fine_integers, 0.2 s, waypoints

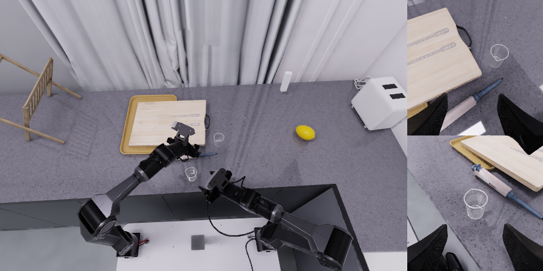R 197 -55 100, 51 64 -57, 78 -63 -1, 72. L 343 7 155, 58 -35 -74, -51 -86 0, 61. Camera -100 -40 950, 52 -1 -86, -4 -100 -1
19664,-5462,9984,-22335,-10592,-11616,7159,34332,727,15543,26612,-7326,10387,6135

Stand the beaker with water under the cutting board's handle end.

21779,-3053,7252,-22466,-10401,-11739,7208,33346,6095,15334,26969,-7233,9806,6222
